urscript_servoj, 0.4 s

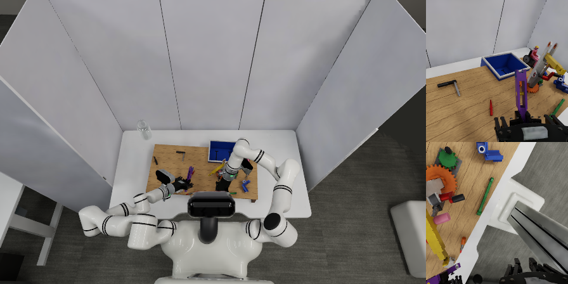R joints 64 88 -117 -83 -80 -99 310, 210 -44 292, -39 27 -88, -85 -46 24, 21. L joints -10 -71 143 113 162 15 -226, 320 121 203, 54 -57 -62, -57 -79 23, 10. Camera -162 13 1510, 48 -2 -87, -1 -100 2
servoj([1.1242, 1.5401, -2.0388, -1.4413, -1.3985, -1.7240, 5.4169]) # right
rq_move(165) # right
servoj([-0.1726, -1.2344, 2.4881, 1.9779, 2.8333, 0.2581, -3.9431]) # left
rq_move(214) # left

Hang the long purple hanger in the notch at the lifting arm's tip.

rq_move(166) # right
servoj([0.0196, -1.4265, 2.4593, 1.8507, 2.9449, -0.0499, -3.6187]) # left
rq_move(255) # left
